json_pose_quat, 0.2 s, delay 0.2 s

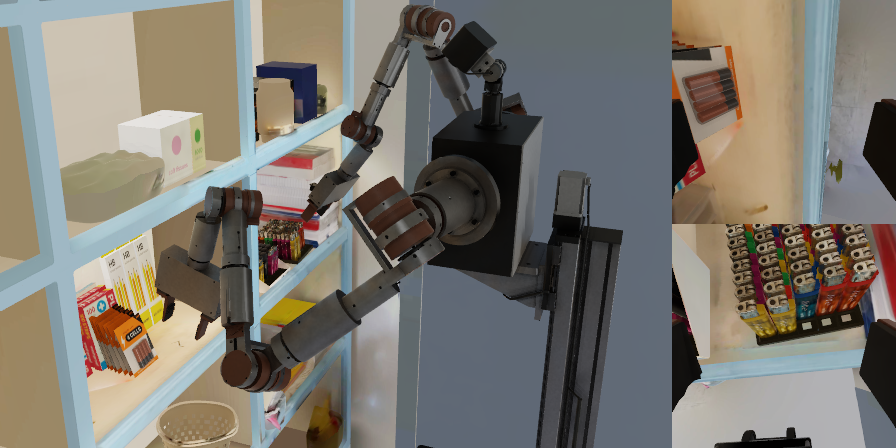R 458 -211 144, 59 2 -81, -9 -99 -9, 72. L 459 439 120, 31 -2 -95, -95 3 -31, 72. Camera -332 1594 830, 35 -87 -34, -93 -37 0
{"right": {"position": [0.458, -0.211, 0.144], "rotation": [0.030, -0.949, 0.057, -0.310], "gripper": 0.072}, "left": {"position": [0.459, 0.439, 0.120], "rotation": [0.103, -0.685, 0.712, -0.116], "gripper": 0.072}}

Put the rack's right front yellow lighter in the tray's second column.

{"right": {"position": [0.464, -0.201, 0.139], "rotation": [0.003, -0.921, 0.002, -0.388]}, "left": {"position": [0.459, 0.440, 0.121]}}
